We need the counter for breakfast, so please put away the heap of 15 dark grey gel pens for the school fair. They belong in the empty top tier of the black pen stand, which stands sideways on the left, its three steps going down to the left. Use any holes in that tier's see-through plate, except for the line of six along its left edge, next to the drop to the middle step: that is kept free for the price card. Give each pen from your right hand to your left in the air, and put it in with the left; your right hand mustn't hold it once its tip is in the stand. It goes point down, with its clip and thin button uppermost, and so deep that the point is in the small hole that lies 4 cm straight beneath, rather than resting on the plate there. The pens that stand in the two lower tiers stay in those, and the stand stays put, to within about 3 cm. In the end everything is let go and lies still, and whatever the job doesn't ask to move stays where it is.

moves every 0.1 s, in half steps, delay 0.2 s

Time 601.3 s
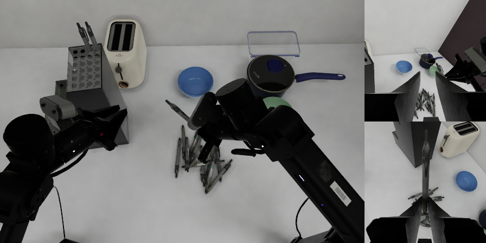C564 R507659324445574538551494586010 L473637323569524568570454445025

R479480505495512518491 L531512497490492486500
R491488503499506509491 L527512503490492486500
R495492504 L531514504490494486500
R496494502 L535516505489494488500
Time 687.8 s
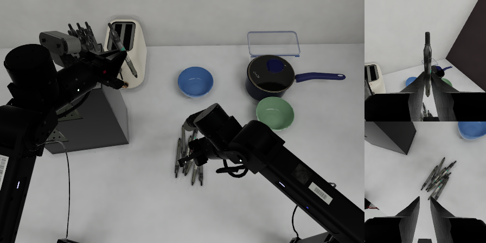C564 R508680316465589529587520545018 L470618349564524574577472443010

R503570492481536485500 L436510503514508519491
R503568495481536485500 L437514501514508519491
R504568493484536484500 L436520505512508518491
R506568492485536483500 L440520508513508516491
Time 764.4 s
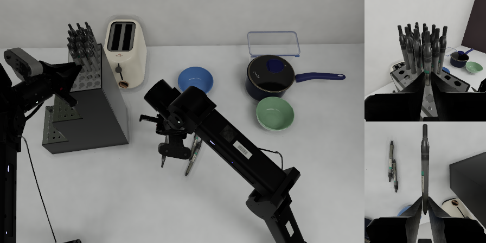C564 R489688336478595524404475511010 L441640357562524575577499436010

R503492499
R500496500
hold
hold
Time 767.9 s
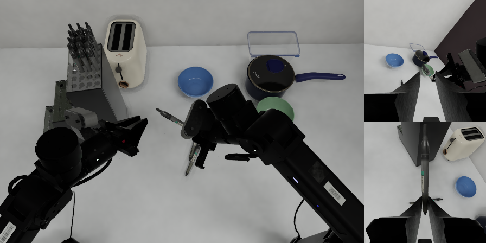C564 R505661323446575537541485590010 L483641320569524568567443452025

R500476500489518519491 L533514505491496489500
R497480501496512514491 L517506504496496492500
R494482506497510512491 L514504504497496493500
R493482507498510513491 L514504507496498492500
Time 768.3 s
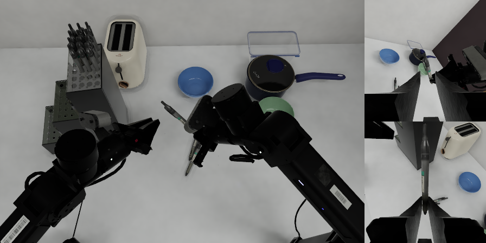C564 R505660323444574537551495586010 L488644321570524568564437456025

R493482507498510513491 L514506507496498492500
R493482507498508513491 L513506506497498493500
R493484507498506511491 L512504503497498493500
R493484507498506511491 L511504505496498495500
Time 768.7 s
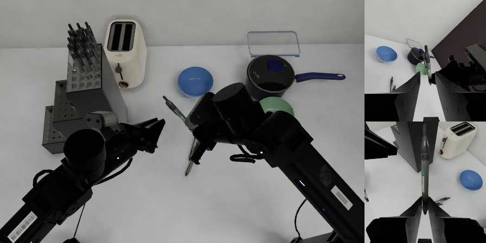C564 R504659323443573538556500583010 L490645322570523567562434458025

R494484506498508511491 L511504505496498495500
R496484507499506509491 L508502506
R496484507503504507491 L503498502
R497488505504500505491
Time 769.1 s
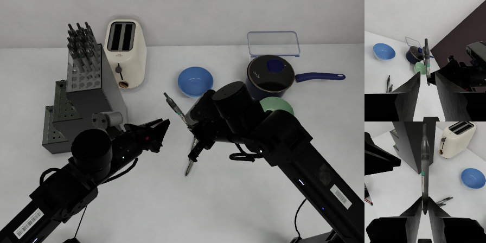C564 R504658323442572538560506580010 L493647323571524567561431460025

R498488503504500505491
R498488503505500503491
R498490503505500503491
R498492503
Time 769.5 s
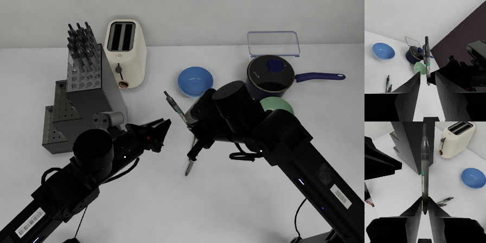C564 R503657324441571538560507580010 L493647323570523567561431460025

R499496502
R501500503
hold
hold
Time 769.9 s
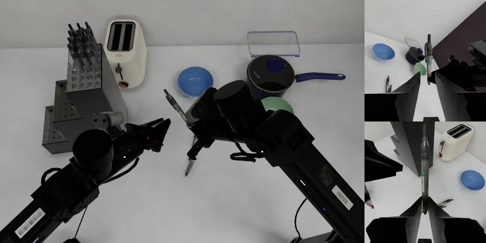C564 R503656324440570539560506580010 L493646323570523567560431460025

L523506516
L545510530
L544512532
L530504527
L517496518
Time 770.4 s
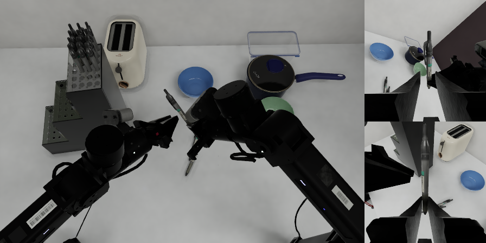C564 R503656324440570539560506580010 L499649327570524567561431461025

L511494512
L505496503500500500475
L502496501500500500475
L500496500500500500488
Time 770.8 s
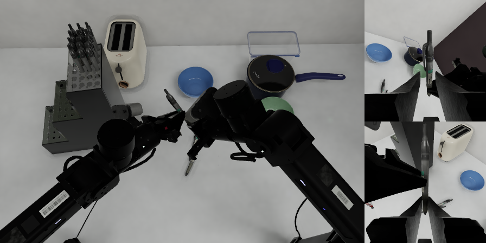C564 R503656324440570539560506580010 L502649329570523567561431461013

L499498502500500500491
L499498502500500500491
L499498502500500500491
R500500500500500500514
R501500498500500500513
R499500497500500500509
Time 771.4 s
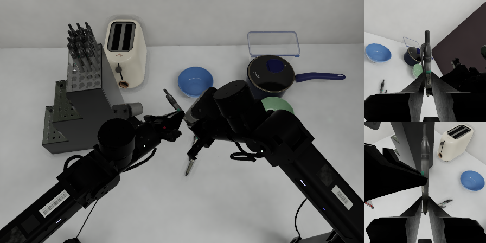C564 R503656324440570539560506580012 L502649329570523567561431460009

hold
hold
hold
R510488492 L489492509
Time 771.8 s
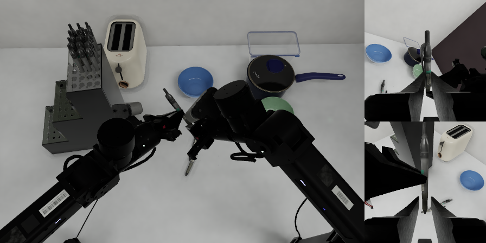C564 R503656324440570540560506580021 L501649329570523567561431461009

R522474486 L477486520
R523490484491508499500 L472462517509502508491
R518516488479514498500 L474442509515504517491
R513534492476516496500 L479442503517504518491
R508540496476518496500 L471448507517504521491
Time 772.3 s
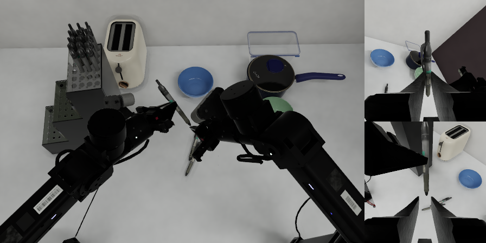C564 R506654322441571539562508578021 L497643333569523569563433459009

R506542499476522496500 L466450511516504523491
R503544499477522494500 L465450513516504523491
R501544498477522494500 L461452512518504524491
R500546500477522494500 L455456513518506524491
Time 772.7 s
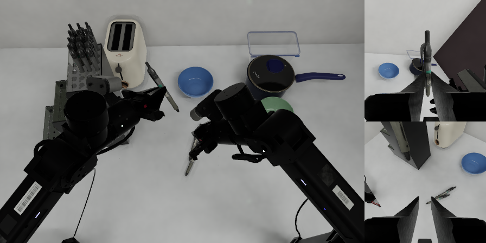C564 R507662321448578534572518568021 L490628336567522571569448451009

R500542500479522496500 L459464511514506522491
R499550502477526494500 L456474509514506522491
R497556501474530492500 L450482507514506522491
R496564502473534489500 L442492507514506522491
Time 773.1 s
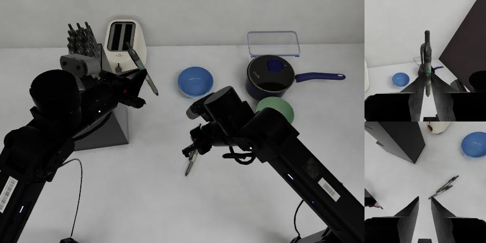C564 R507670321455584530580524555021 L481619338566523572574463444009

R499564502473536489500 L441496506515506520491
R499564502473536489500 L440506503515506520491
R501564503475536488500 L441510502515506520491
R499564502476538486500 L441514502515506520491
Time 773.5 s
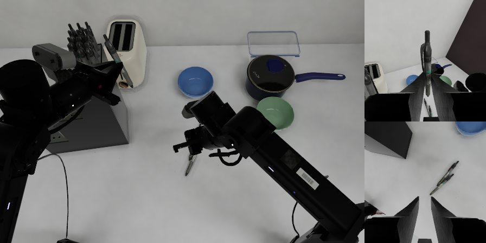C564 R506682322466591523591526532021 L468618341563523574577477441009

R502564501478538486500 L443518503515506520491
R502562501478538486500 L442520507514506519491
R502562501480540484500 L443520513514506519491
R502564501482540483500 L459522528508506513491
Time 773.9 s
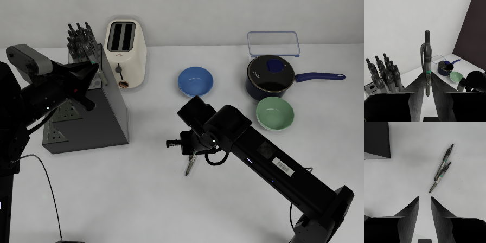C564 R505694322478596516597521508021 L455620342561524576579493439009

R502560501484540484500 L474524543503506507491
R504536501491526489500 L490516529
R507532500491524489500 L505510525
R506534502492524487500 L515506524
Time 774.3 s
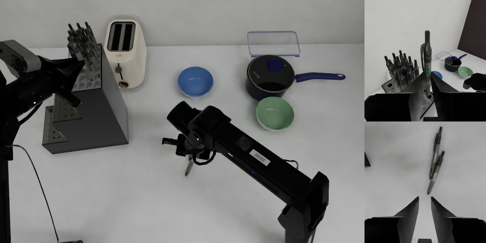C564 R504704322488599510598514487021 L449624348561526575578498437009

R507540500490524486500 L517508528
R506524499495516489500 L508510520
R506516499497514491500 L503504507
R507516500497514491500
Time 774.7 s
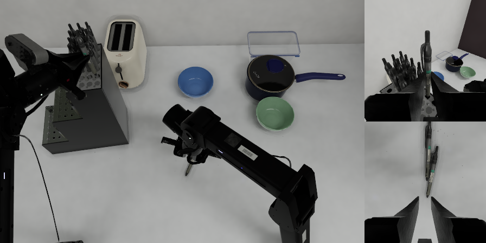C564 R504711322494600505596507473021 L450626353562525574577499436009

R510520499495514489500
R507518500497512491500
R507516500497510491500
R507516500497510491500
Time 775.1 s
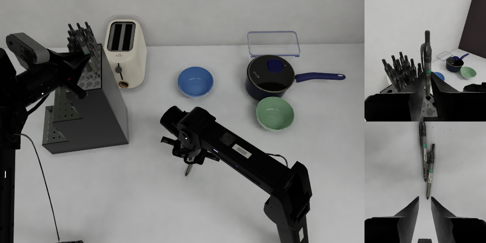C564 R504714322497600503594504466021 L451626353562525575577500436009

R508516498497512491500
R508512498498508492500
R508506498497504493500
R508502498499502494500
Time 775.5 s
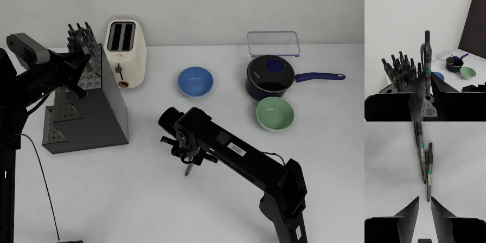C564 R503716323500600502592501461021 L451626353562525575577499436009

R508502498
R510502499
R510500499
R507502500
